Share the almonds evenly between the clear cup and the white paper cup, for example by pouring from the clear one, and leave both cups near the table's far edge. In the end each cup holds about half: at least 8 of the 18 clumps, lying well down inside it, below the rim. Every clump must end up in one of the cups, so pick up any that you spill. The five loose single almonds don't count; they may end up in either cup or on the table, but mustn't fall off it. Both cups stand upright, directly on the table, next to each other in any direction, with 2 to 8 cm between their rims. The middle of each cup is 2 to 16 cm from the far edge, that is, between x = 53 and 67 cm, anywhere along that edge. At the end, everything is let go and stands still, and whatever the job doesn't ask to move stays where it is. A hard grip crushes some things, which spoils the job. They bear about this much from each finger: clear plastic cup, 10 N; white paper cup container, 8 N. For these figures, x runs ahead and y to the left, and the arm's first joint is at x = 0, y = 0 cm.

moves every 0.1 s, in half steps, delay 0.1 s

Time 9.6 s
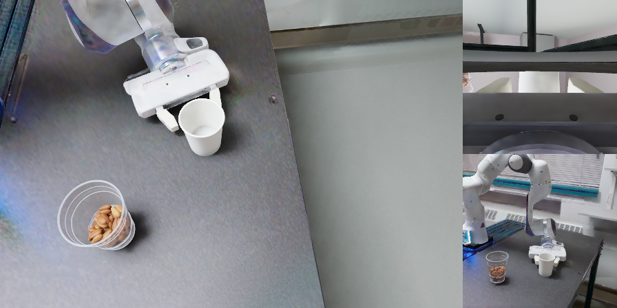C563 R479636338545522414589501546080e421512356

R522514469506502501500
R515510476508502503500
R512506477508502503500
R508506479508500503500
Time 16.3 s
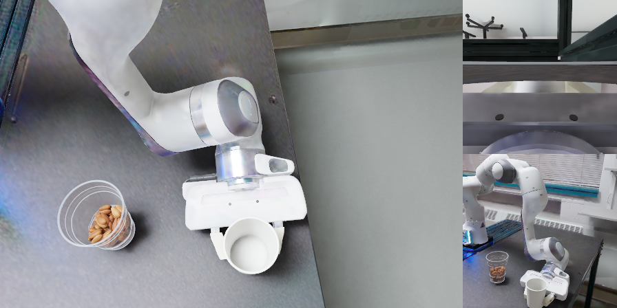C563 R504637273510525404599500510068e430526329

R503506502
R502502504
R500500504
hold
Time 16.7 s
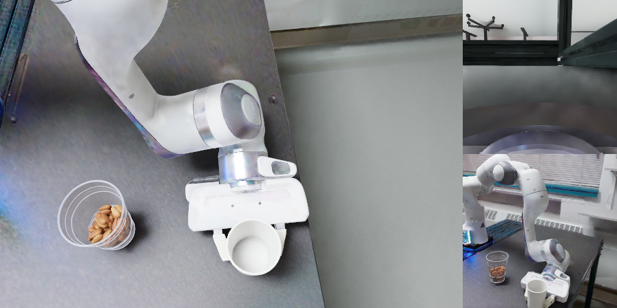C563 R505638273509524403600500510068e431527330

hold
hold
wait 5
R496500502500502500513
R496498502500502500513
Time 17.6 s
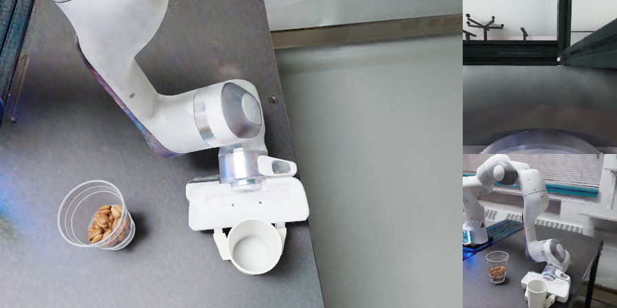C563 R505638273509524403600500510070e431528330

R498496503500500500507
R500494504
R496492514
R494490522
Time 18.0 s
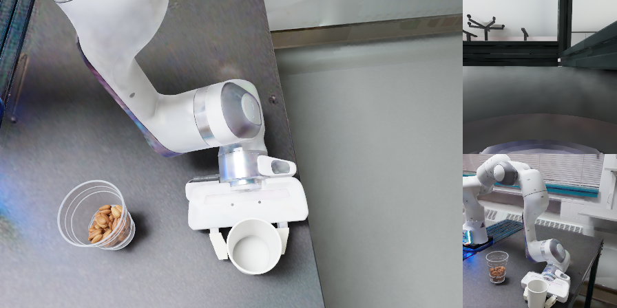C563 R505638274509524403600500510079e431528331

R487482548
R482474571
R481470561
R478454569
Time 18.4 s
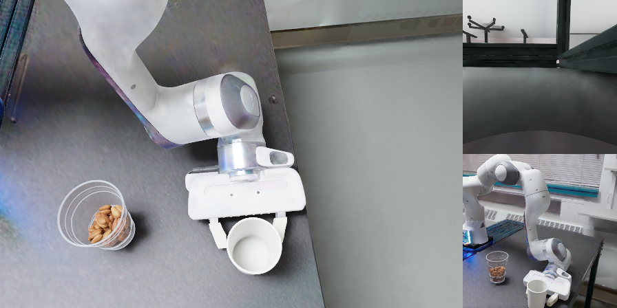C563 R504639280510525404599501510079e431527333

R477444571
R475438571
R475410571
R477388568
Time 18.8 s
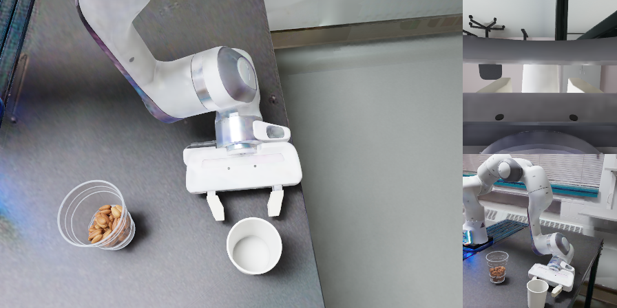C563 R503635291510525404599501510079e429523338

R476358546
R476338527
R453348511
R431364502
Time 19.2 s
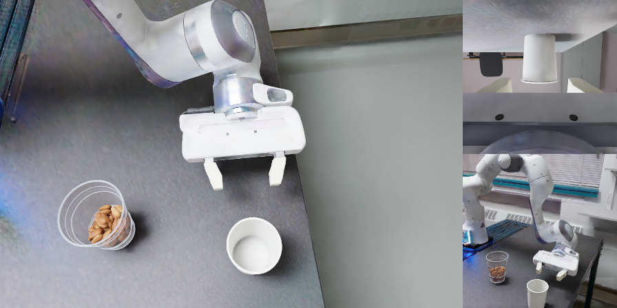C563 R502619298510524403600500510079e424512341

R403404501
R386438502
R382460504
R381474506
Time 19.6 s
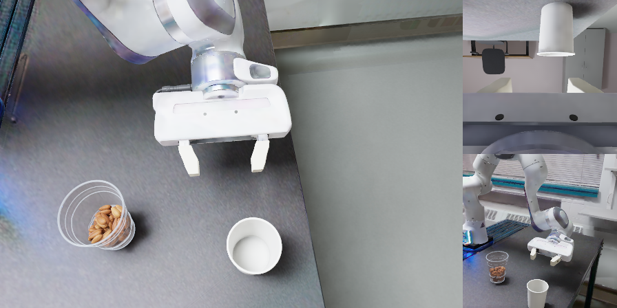C563 R492607298509525403600502509079e415499340

R383476507
R384476508
R411474506499498494500
R412474505500498493500
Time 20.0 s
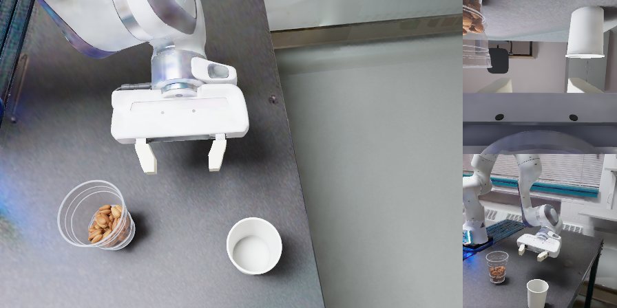C563 R475607299507525403600503509079e409493341

R411474506500498493500
R402476505500498493500
R421476505500498493500
R419480506500498493500
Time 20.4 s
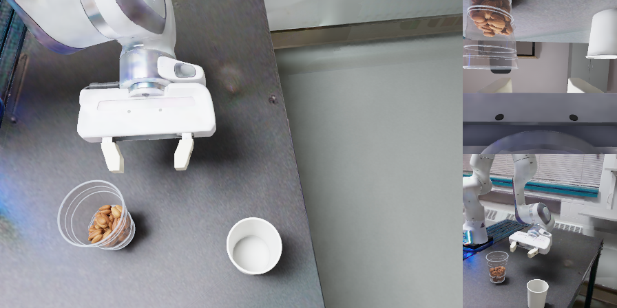C563 R464607299507525403600503508079e404489341

R416484507500496493500
R412490505499496494500
R421512503499496494500
R433534501500496493500
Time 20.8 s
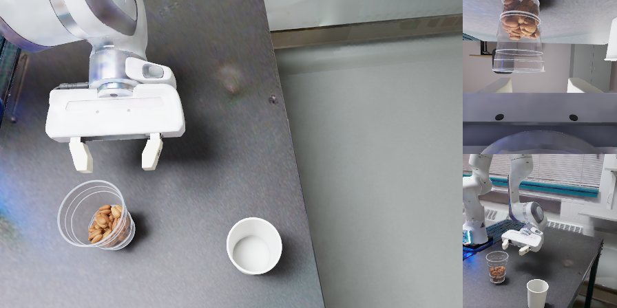C563 R450609299507525403600503508079e401486341

R455536500500496493500
R479556499500496493500
R498574496500494493500
R508588495499494494500
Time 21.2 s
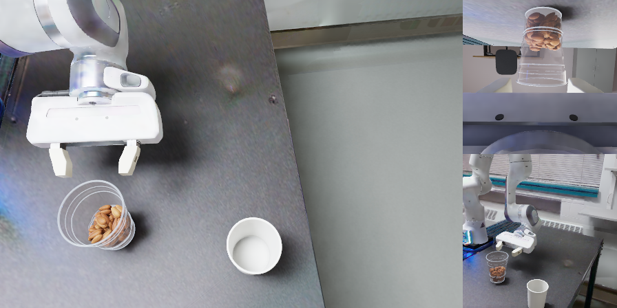C563 R443614299506525403600503507079e403488342

R515576495499494494500
R520572494499496494500
R523564493500496493500
R526556492500496493500
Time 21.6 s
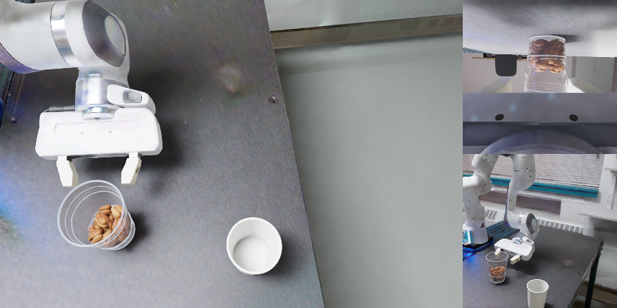C563 R442625299506524403600503507079e411495343

R524550491500496493500
R522542490500496496500
R521536492500494496500
R520526494501494494500
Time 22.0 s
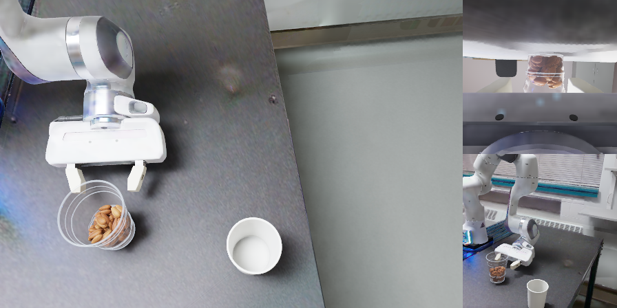C563 R442631299506524403600503507079e416501343

R520522494501494494500
R520522494501496494500
R519522493501496494500
R519524493501496494500
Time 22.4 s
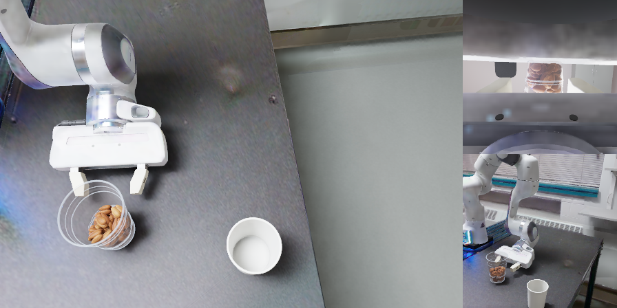C563 R443634298506524403600503507079e418504344

R518520494501496494500
R518514494501496494500
R518510494501496494500
R518506494501494494500
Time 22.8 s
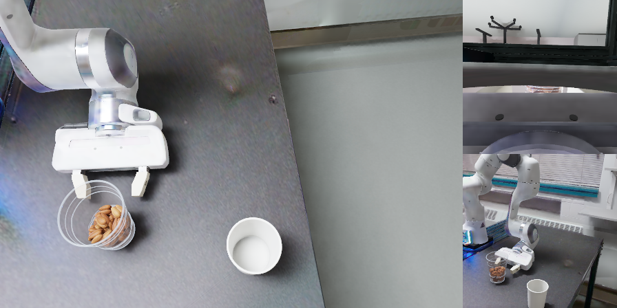C563 R442636298506524403600503507079e420505344

R518504494501494494500
R518504494501494494500
R514504497500496496500
R509504496
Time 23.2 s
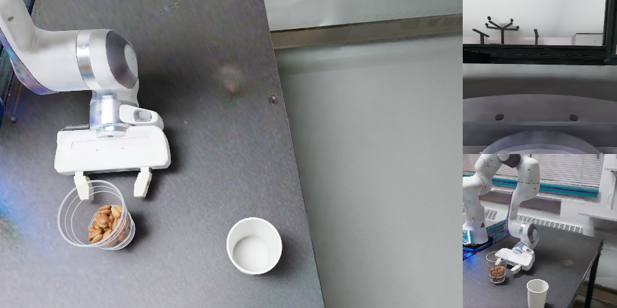C563 R444637298508524403600501509079e420506344

R506502499
hold
hold
hold
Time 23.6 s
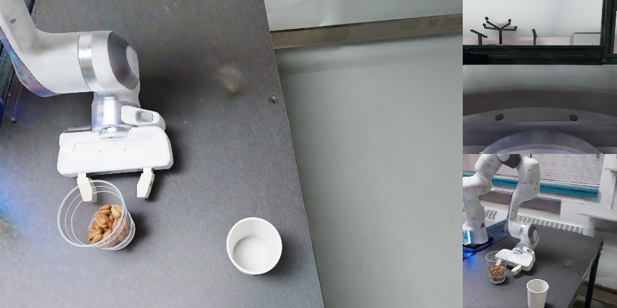C563 R445637298509524403600500510079e420506344

hold
R500500493
R502502485
R504504474
R506506464
R506506459
R505504458
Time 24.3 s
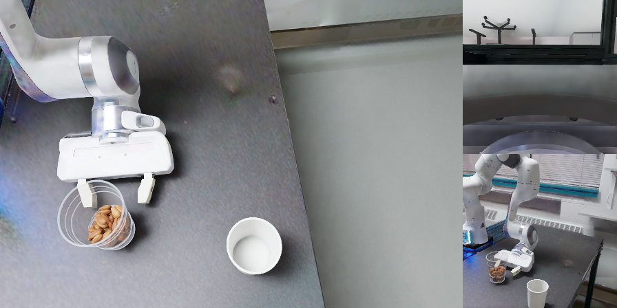C563 R446637294510524403599500510079e421507343

R503504462
R502502466
R501502475
R500500481
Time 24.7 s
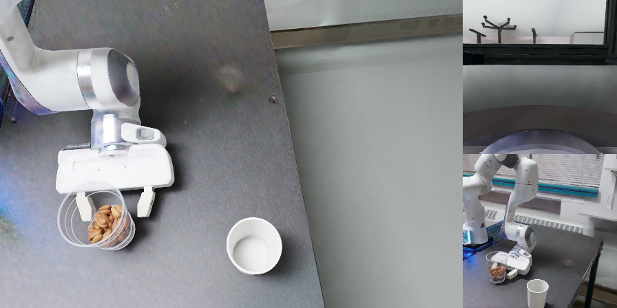C563 R446638288509524403600501510079e421507340

R499500483
R497500482
R496500483
R493500484
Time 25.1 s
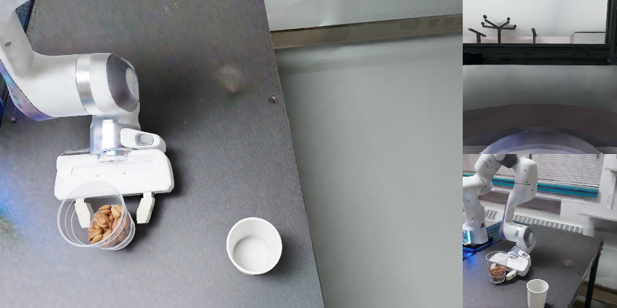C563 R446637286510524403600501510079e421507339

R493498484
R493498489
R494498494
R494498499
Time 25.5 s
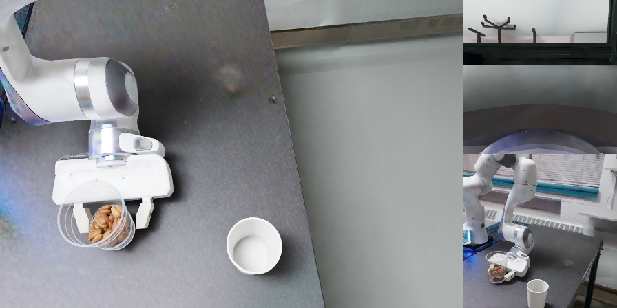C563 R446637283509524403600501510079e421507338

R496498500
R496498500
R496498500
R496498500501500498495
R496498500501500498495
R494498501500500500495
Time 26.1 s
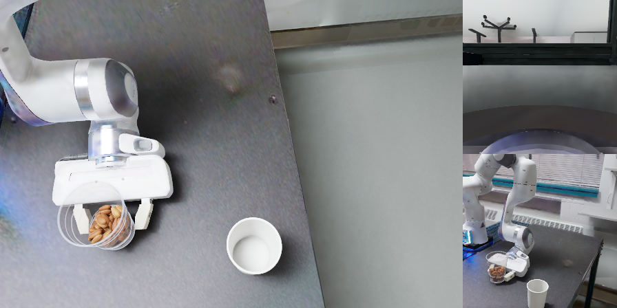C563 R446638283509524403600500510077e421507338

R494498501500500500495
R497498501500500500495
R499498502500500500495
R501496503500500500495
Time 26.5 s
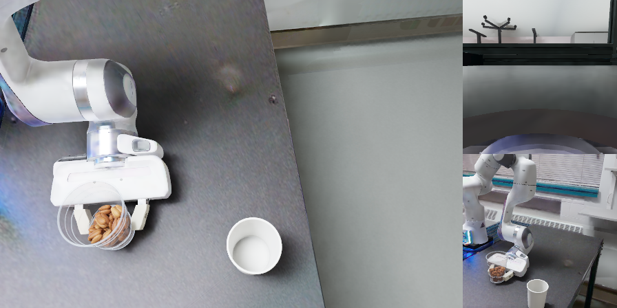C563 R445638283509524403600500510070e421507338

hold
hold
hold
hold
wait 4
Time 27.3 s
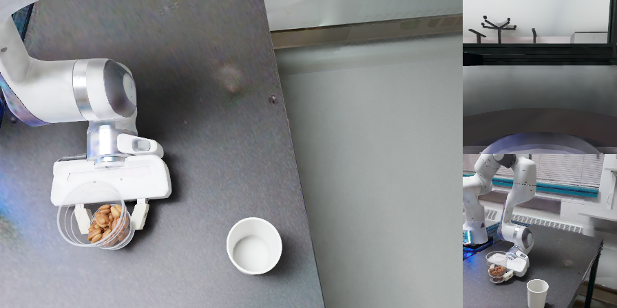C563 R445638284510524403600500510069e421507338

hold
R499496497
R499498497
R499498497
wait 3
R503486499501502498500
R507476500500502496500
R523448505500500488500
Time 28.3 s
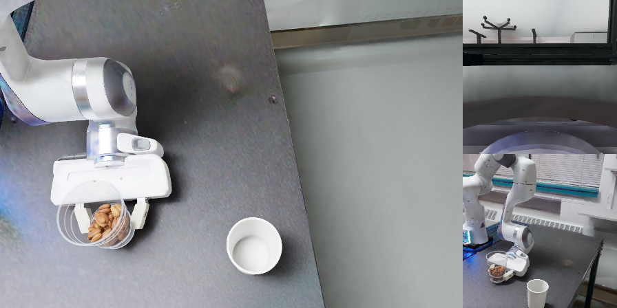C563 R446637283510524403600499510069e420505338

R535424508502500482500
R563408516502500471500
R585402522503500462500
R595416526504500460500
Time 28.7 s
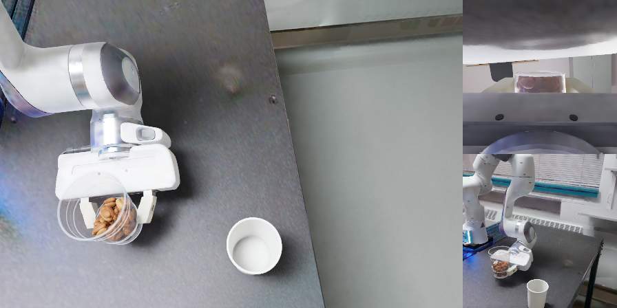C563 R452628284512524404599490509069e416500337

R597436530504500460500
R597454530504500463500
R572476524502502473500
R574482525502502473500
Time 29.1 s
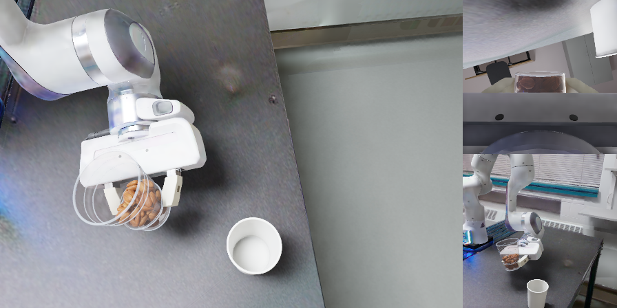C563 R465616287517523404595471510069e410494338

R579482525502502471500
R591478528501502468500
R575484523501502475500
R578484522502502473500
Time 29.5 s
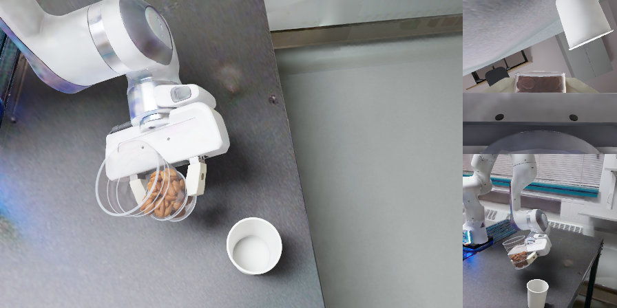C563 R476612289520522405591459509069e410494338

R583486521502502471500
R595484521502502466500
R577494520501502475500
R583502511501502472500
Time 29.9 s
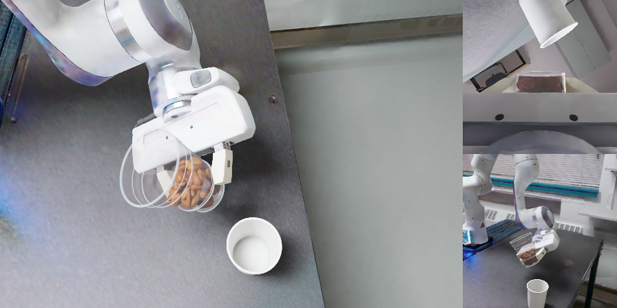C563 R487605291523521405583445508069e410494339

R589510504502502471500
R600512498501502468500
R610516486501502465500
R615520475502500463500
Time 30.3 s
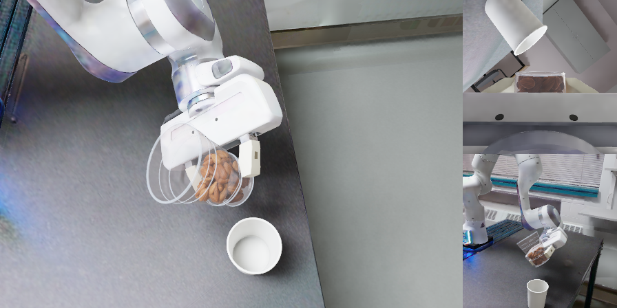C563 R496602292525519405575435506068e412496339

R617524467500500462500
R591528474501498472500
R594532474501498472500
R598532474502496471500
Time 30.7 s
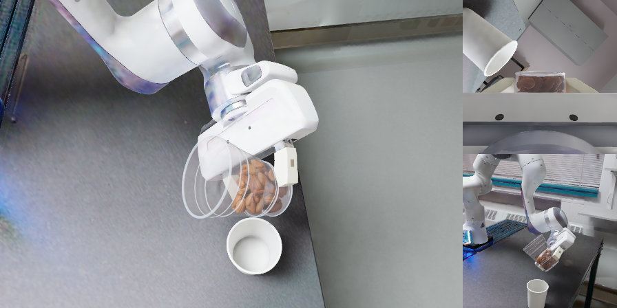C563 R509601287526516405562422504068e418502338

R610528471501496468500
R591530479500496474500
R595532476501496472500
R596534477500494469500
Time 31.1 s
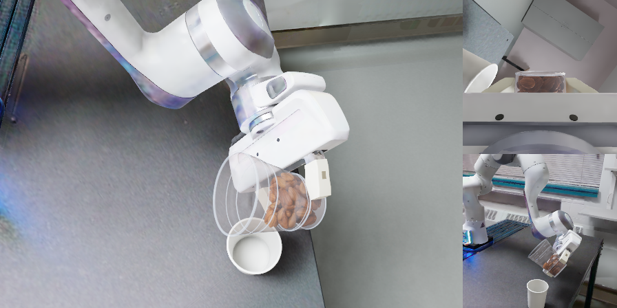C563 R519600283527513405552415503068e422507336

R602532476500494469500
R587532481500494477500
R578540485500494474500
R568546488500494474500
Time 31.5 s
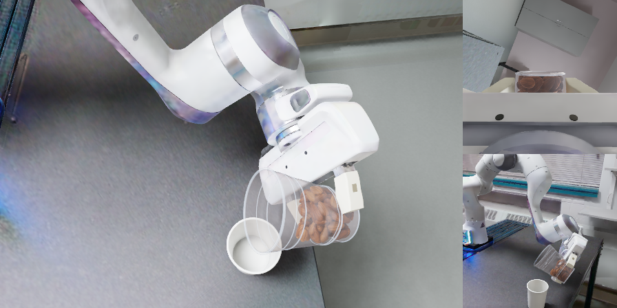C563 R529600278528510405540408502068e425514335

R564548492500494474500
R554548496499494478500
R543548499500494481500
R534550502498494485500
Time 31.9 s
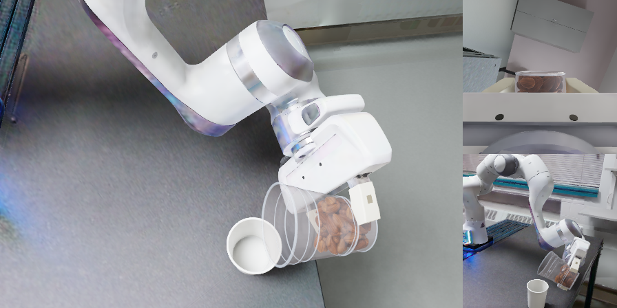C563 R534602276529508405529404501068e428520334

R527550505498494485500
R522550506498494485500
R521544508497494489500
R518542509496494491500
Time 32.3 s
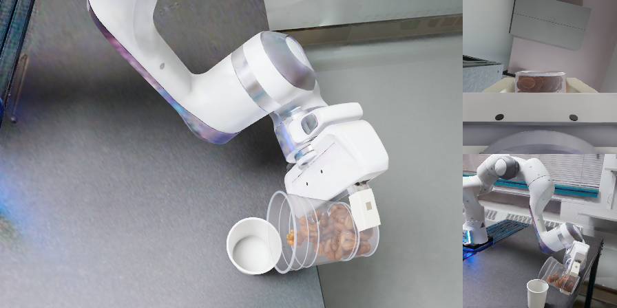C563 R535606275530507405521402500068e430524334

R515540509496494491500
R515536509495494492500
R514532511496494495500
R514528511495494497500
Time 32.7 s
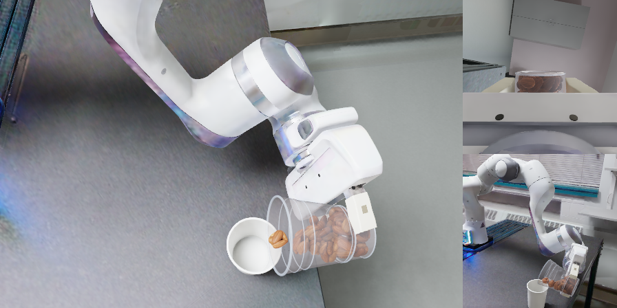C563 R535607275530507405518402499068e430525333

R516526512494494499500
R516526512494494499500
R514526511494494499500
R513524510496496500500
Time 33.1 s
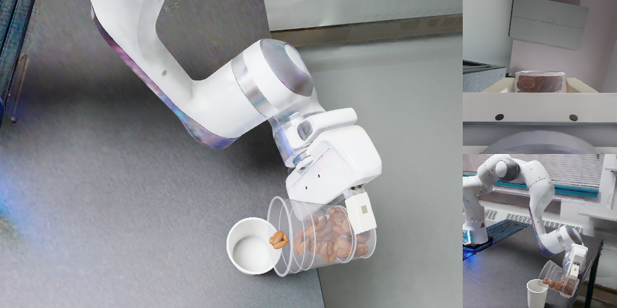C563 R536608275531506405518402500068e431526334

R511518509
R508508505
R503500502
R501494498
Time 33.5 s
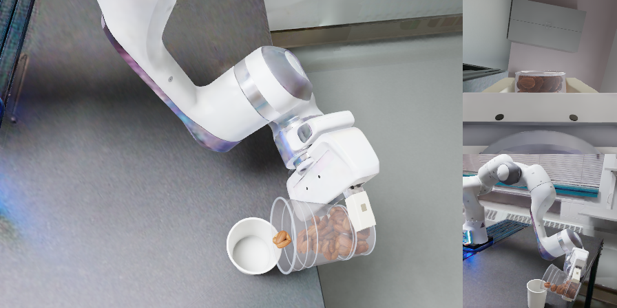C563 R538611277533504406518402502068e432529335

R497494498
R495496497
R494498499
R496498500
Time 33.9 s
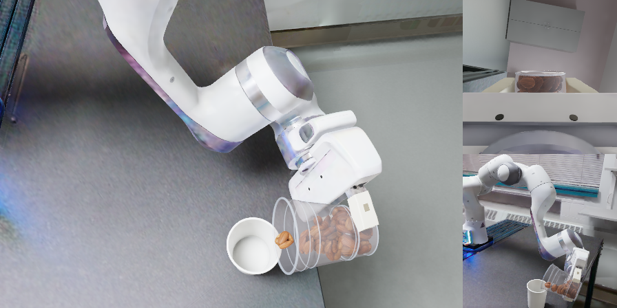C563 R538611276533503406517402502068e432529335

R494498501
R494500501
R494500501
R494500501
R493494500501502498500
R492490502502502497500
R485476502503500480500
R480462502504500463500
R473454502506500452500
R469450504505498447500
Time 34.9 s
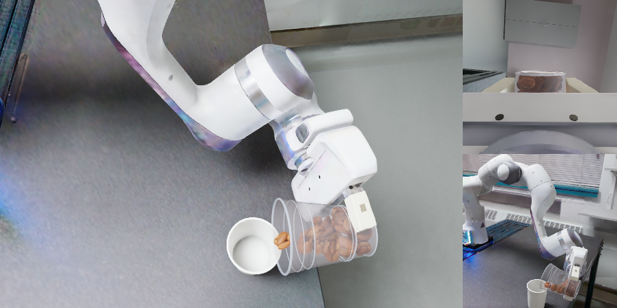C563 R537608276531501405503400500068e431528335

R481474505501496475500
R492498505499496502500
R502514504497496520500
R507520504498496527500
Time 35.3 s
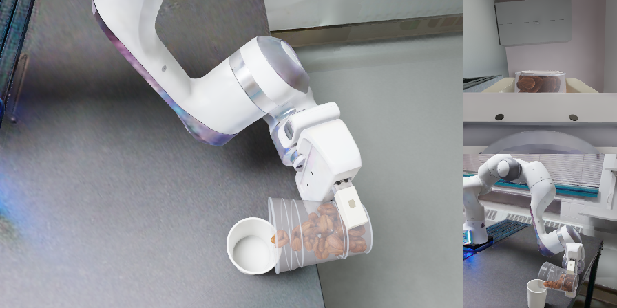C563 R535605276531498405495400500068e430525336

R512524503499496528500
R514526504499496528500
R515530502499496528500
R516530501500498526500
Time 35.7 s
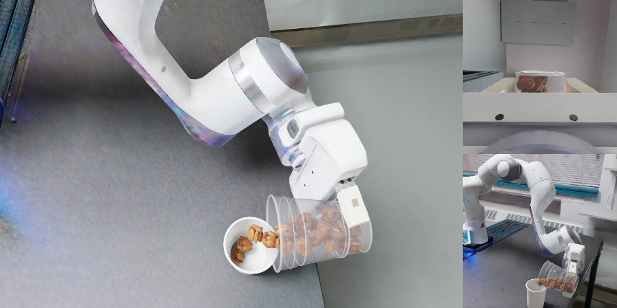C563 R535607277532500405507400502068e431526336

R517526499502498520500
R518524497502500515500
R518520497503500511500
R517518496504500509500
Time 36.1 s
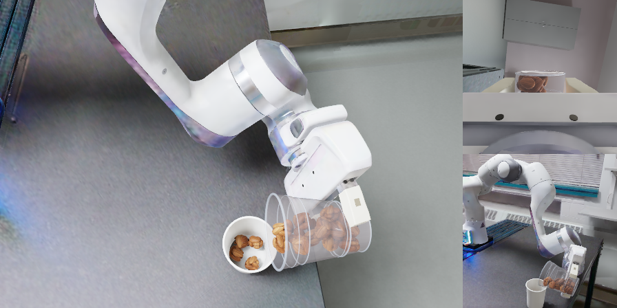C563 R535608277532501405514401503068e431526336

R517518496503500507500
R515516495504500505500
R515516495505500503500
R514516497505500503500
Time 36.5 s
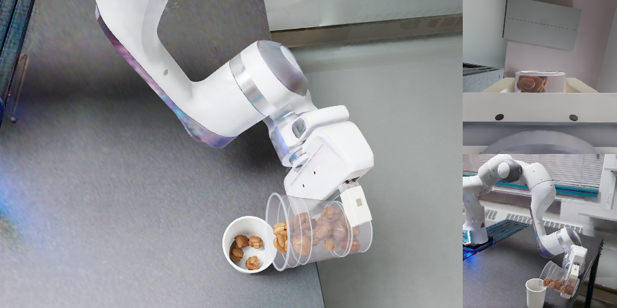C563 R536609277533502405516401504068e431527336

R512512496
R508510498
R506506499
hold
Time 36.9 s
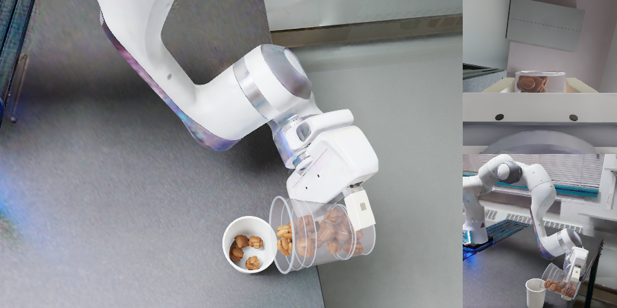C563 R537611276532504405517401502068e432529335

hold
hold
hold
hold
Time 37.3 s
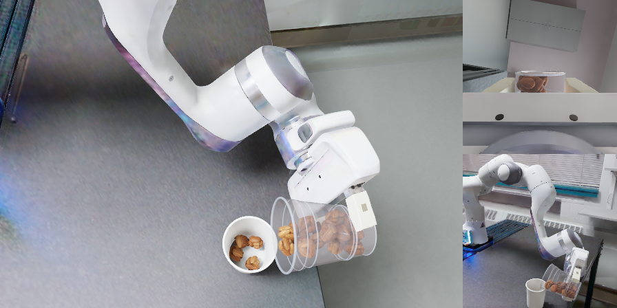C563 R537611276532504406517401502068e432529335

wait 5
R492486502497500501500
R487476502494500499500
R477456502489500498500
R468434502483502497500
R465430504482500496500
R464432506482500496500
R470450507485498498500
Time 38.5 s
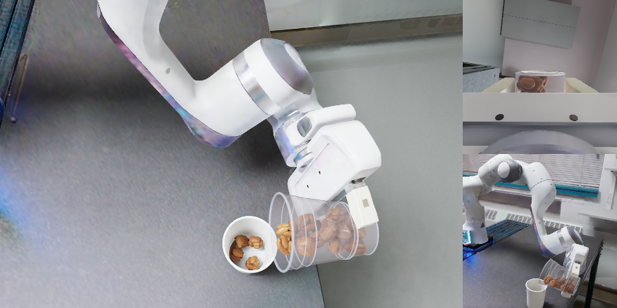C563 R536605276531499405516401506068e431526336

R475466506489496498500
R481478505492496497500
R483482504492496497500
R486482503495496485500
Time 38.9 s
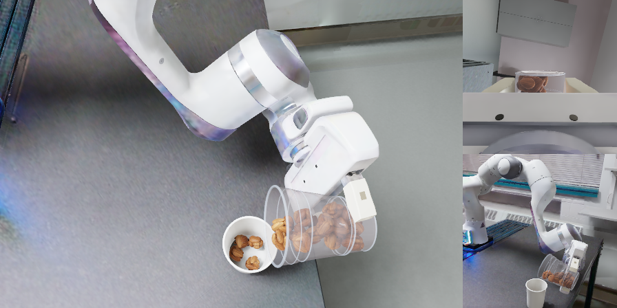C563 R534602276530497405516402508068e430524338

R486482503500494474500
R489484503516492432500
R491486504528490398500
R492486502509494456500
